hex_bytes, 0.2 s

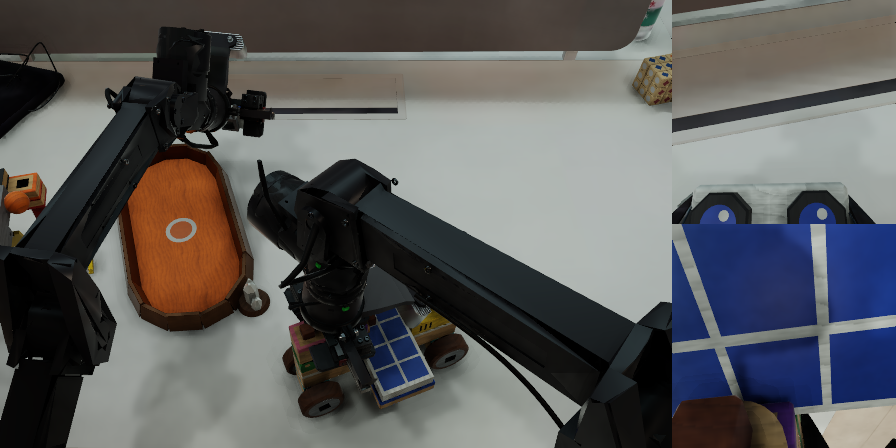R -22 608 297, -10 99 -5, 37 -1 -93, 31. L -164 603 678, 15 66 74, 98 0 -20, 70. Camera 698, -1 79 61, 100 2 0

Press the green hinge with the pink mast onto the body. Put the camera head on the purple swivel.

800800800800800800CAC800800800800800800598
